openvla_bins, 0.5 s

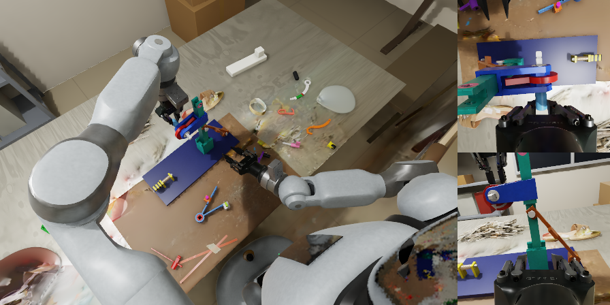R -3 -4 899, -69 -44 57, 71 -56 42, 44. L -189 -105 835, -6 37 93, -74 61 -29, 20. Camera 960, 0 -44 -90

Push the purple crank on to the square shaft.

170 143 159 157 177 84 86 128 128 128 128 128 128 0
